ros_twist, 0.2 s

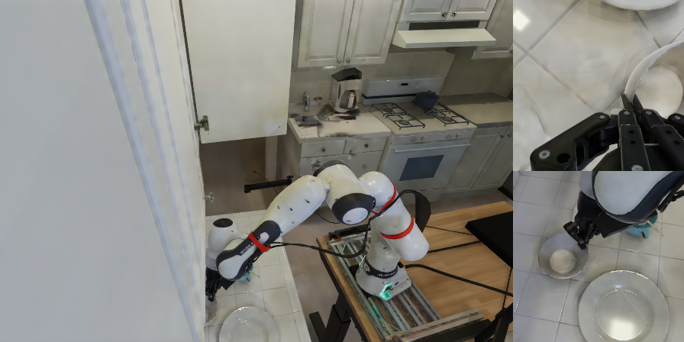R 677 -76 53, 24 20 -95, 73 61 32, 4. Camera 656 510 1082, -21 -77 -60, -96 26 0

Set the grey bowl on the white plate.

twist: {linear: {x: -0.010, y: 0.004, z: 0.065}, angular: {x: 0.00, y: 0.00, z: 0.00}}
gripper: {position: 0.000}
